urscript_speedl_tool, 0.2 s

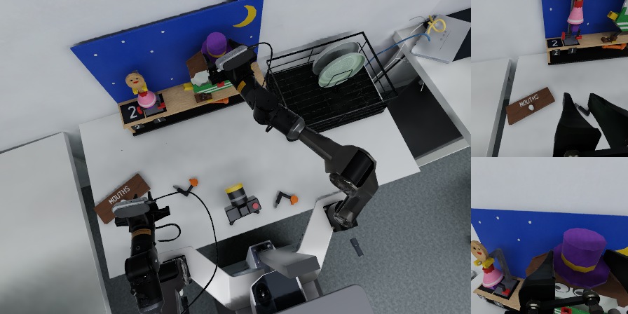R -48 692 503, -54 12 83, 84 -2 55, 75. L -268 842 122, -23 56 79, 97 8 23, 31. Camera 1080, 0 96 28, 100 0 0

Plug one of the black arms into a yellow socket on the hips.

speedl(in_tool([0.016, 0.033, -0.130, -0.07, -0.06, 0.03]), a=5) # right
rq_move(68) # right
speedl(in_tool([-0.058, 0.063, 0.076, -0.29, -0.42, 0.37]), a=5) # left
rq_move(177) # left
